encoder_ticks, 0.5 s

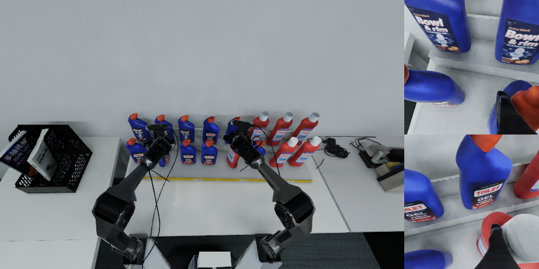R joints 30 97 -88 -37 57 56, 435 -182 268, 66 -20 -72, -27 -96 3, 39. L joints -23 98 -82 38 51 -50, 441 219 234, 65 27 -71, 23 -96 -16, 31. Camera -71 30 947, 62 -4 -79, -2 -100 3
2391,3152,1050,1621,2695,2687,39,1789,3162,1113,2481,2626,1479,31

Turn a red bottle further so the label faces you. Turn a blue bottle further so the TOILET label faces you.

2392,3142,1051,1624,2690,2687,0,1789,3155,1108,2481,2626,1489,0
